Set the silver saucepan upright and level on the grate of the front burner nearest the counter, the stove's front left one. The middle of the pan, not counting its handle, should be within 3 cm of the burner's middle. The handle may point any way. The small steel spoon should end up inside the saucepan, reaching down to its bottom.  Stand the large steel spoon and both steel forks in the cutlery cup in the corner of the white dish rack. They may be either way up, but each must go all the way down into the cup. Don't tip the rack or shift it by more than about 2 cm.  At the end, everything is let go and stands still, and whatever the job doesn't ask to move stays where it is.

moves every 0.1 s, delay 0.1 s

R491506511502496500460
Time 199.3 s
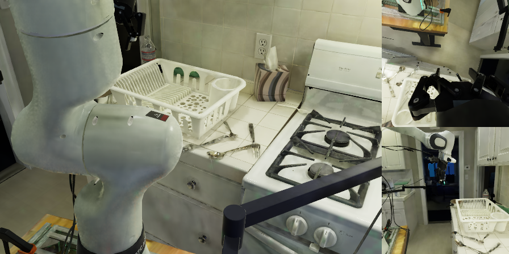C531 R450574468471594483407476527085e468491362

R483511522504493499460
R483511523504493499462
R480515529507489498471
R480517534509484498480
R485514531509485498489
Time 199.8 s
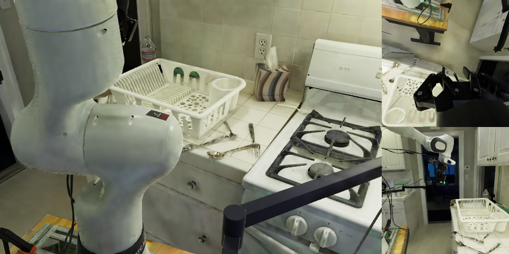C531 R443579474473595486405475517047e467491366

R483516534510484497500
R482519536511482497500
R484516532509484497500
R482518533510483498500
R481520536511482498500
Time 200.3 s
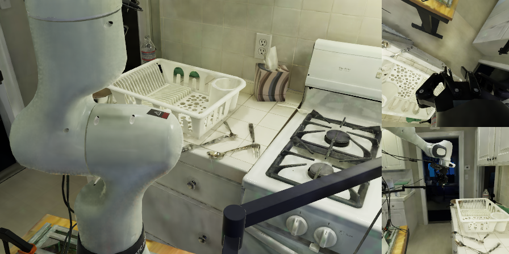C531 R436585483477597491403477498044e467493373

R485517532510484498500
R483520532510483497500
R481522534511482497500
R484518531510484498500
R482521532510483498500
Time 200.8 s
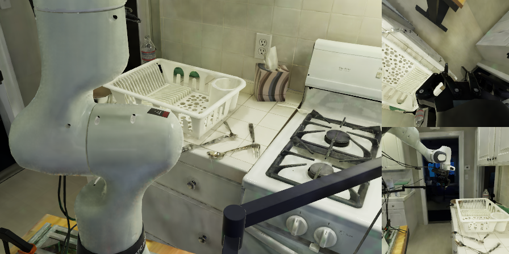C531 R429594493480598499405481474044e465495381

R481523535511482497500
R484519531510484498500
R481522532510483498500
R480524534511482498500
R484520531510484498500
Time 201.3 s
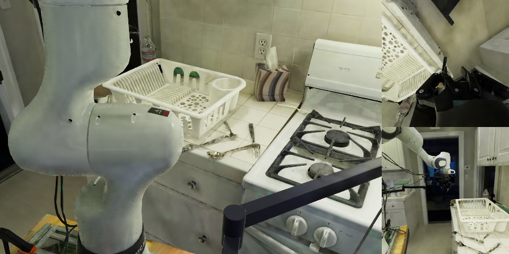C531 R423602501482598506411486457044e464498388

R482523532510483498500
R480524534511482498500
R483520530510484498500
R481523532510483498500
R480526534511482498500
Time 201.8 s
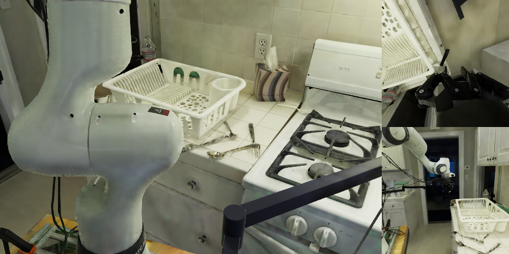C531 R416612510482597514422495438044e463503397

R482521530510484498500
R481525531511483498500
R479526533512482498500
R482522530510484498500
R481524530510484499500
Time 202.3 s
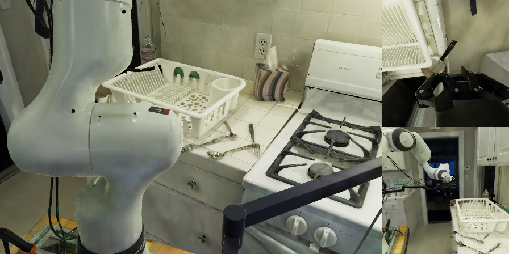C531 R410622518481596521436505423044e461509406

R482523530510484499500
R483521530510484499500
R487515524508488499500
R488513522507491499500
R489510520506493499500
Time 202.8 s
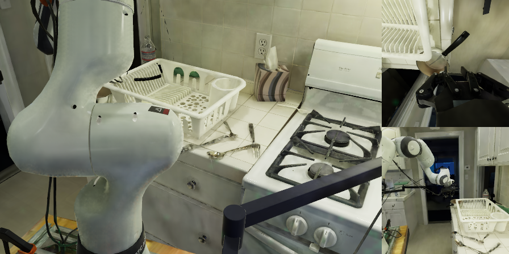C531 R405630525479594526448512415044e460516413

R490509518505493499500
R491508517505494499500
R493507517505495500500
R494507516505495500500
R494506515504495499500
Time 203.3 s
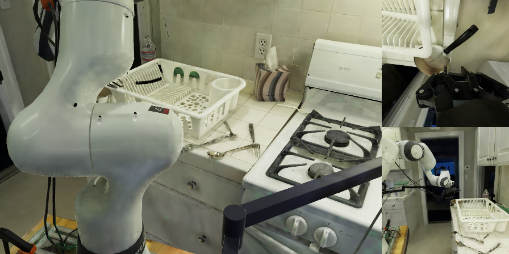C531 R403634528478593528453515413044e460520416

R494506515504495499500
R494504514504496499500
R495502512504497500500
R497501511503498500500
R498499509503498500500
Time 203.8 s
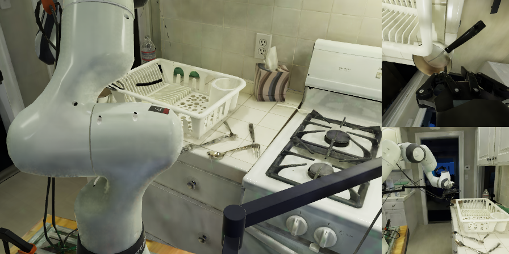C531 R401636529477593528455516412044e459522418

R499498509503498500500
R499498508503498499500
R499498508503498499500
R499499507
R499500505
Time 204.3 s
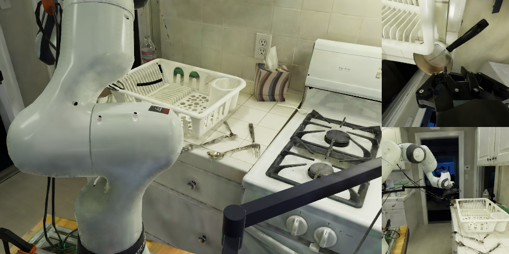C531 R401636531477593530456518412044e459522418

R500501503
hold
hold
hold
hold
